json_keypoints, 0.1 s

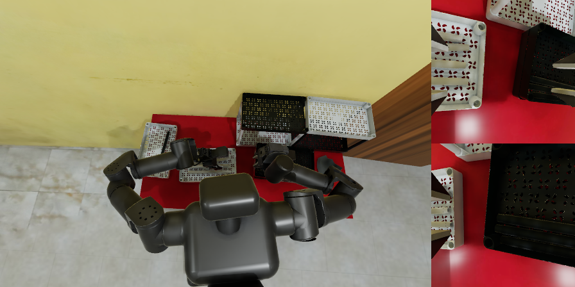R 273 -193 175, 2 26 -96, -100 10 1, 34. L 289 -4 160, -4 -51 -86, -100 4 2, 46. Camera 25 26 1290, 31 -2 -95, -9 -100 -1
{"right": {"points": [270.5, -224.4, 290.5, 299.9, -195.4, 174.6, 245.8, -190.1, 175.0]}, "left": {"points": [293.6, 57.5, 262.6, 256.4, -2.6, 160.3, 321.9, -4.9, 158.8]}}

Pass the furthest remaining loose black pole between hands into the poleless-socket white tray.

{"right": {"points": [270.6, -224.5, 290.5, 299.9, -195.3, 174.6, 245.8, -190.1, 175.0]}, "left": {"points": [299.8, 43.3, 276.5, 260.3, -15.4, 174.1, 326.3, -22.1, 173.9]}}
